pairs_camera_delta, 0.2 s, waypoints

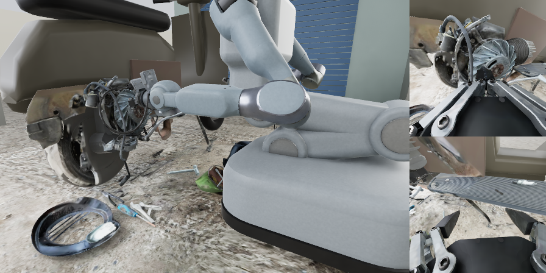R 67 -236 1540, -80 53 27, 16 -24 96, 101. L -297 -134 958, -62 -3 78, 73 -37 57, 0. Camera 551, -1 -96 -26

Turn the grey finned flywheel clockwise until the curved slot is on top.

L: position x=-6 y=-9 z=+6 rotation rx=+0.0 ry=+0.0 rz=+0.0
